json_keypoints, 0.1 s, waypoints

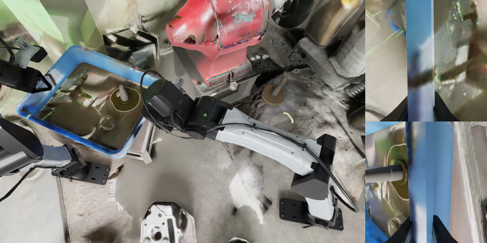R 175 167 232, 31 67 -67, -18 -65 -74, 17. L 202 496 235, 30 -21 -93, -19 -97 16, 18. Camera -88 15 806, 40 7 -91, 18 -98 0
{"right": {"points": [138.1, 86.8, 313.1, 178.7, 179.6, 246.1, 171.9, 155.1, 218.5]}, "left": {"points": [165.6, 521.7, 346.8, 198.5, 478.0, 238.3, 205.4, 514.5, 232.3]}}

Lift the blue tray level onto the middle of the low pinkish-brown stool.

{"right": {"points": [137.5, 75.1, 310.4, 194.3, 157.0, 242.9, 191.6, 144.1, 227.9]}, "left": {"points": [178.0, 522.5, 304.9, 220.2, 467.2, 206.7, 224.4, 485.6, 200.1]}}
